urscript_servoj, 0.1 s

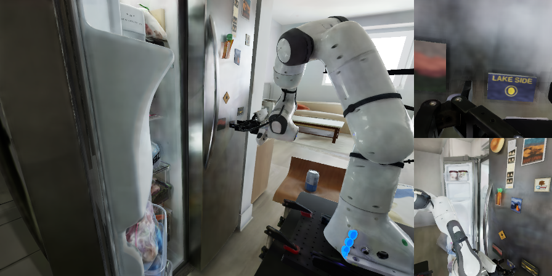R joints -5 32 -40 -127 141 99 27, 610 -350 983, 100 1 0, 1 -100 5, 88. Camera 79 651 1241, 55 -78 -30, -81 -59 3
servoj([-0.0835, 0.5500, -0.6926, -2.2223, 2.4632, 1.7360, 0.4698])
rq_move(0)

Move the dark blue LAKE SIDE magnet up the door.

servoj([-0.0904, 0.5715, -0.6902, -2.2069, 2.4553, 1.7191, 0.4847])
